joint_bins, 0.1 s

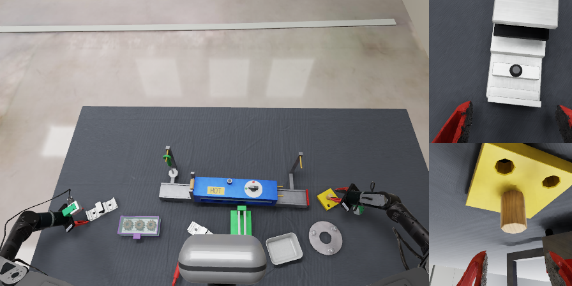R joints 17 106 -94 -153 41 -58, 446 -490 78, 37 44 -82, -77 64 -1, 42. L joints -9 106 -120 -50 54 97, 378 599 41, 30 -47 -83, -84 -54 -1, 57. Camera 62 -3 1261, 48 2 -88, -1 -100 -2

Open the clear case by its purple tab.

128 128 128 128 128 128 120 125 126 130 130 130 125 164
